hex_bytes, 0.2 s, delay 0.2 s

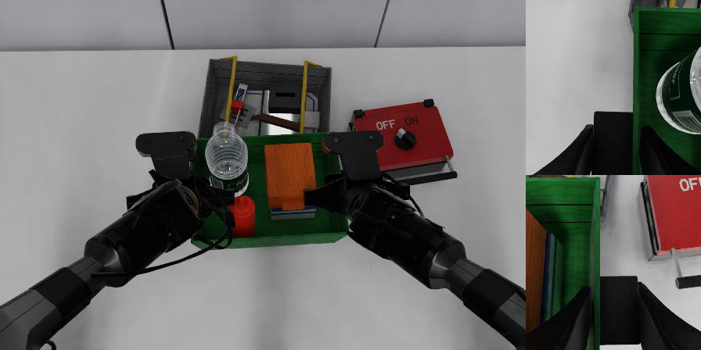R 126 776 352, -5 80 59, 100 1 7, 29. L -115 774 334, -5 87 50, 100 1 7, 29. Camera 924, 0 90 43, 100 0 0

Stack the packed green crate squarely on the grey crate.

8C08098887E6800825FFF8F280E88B7EB80182DFFF
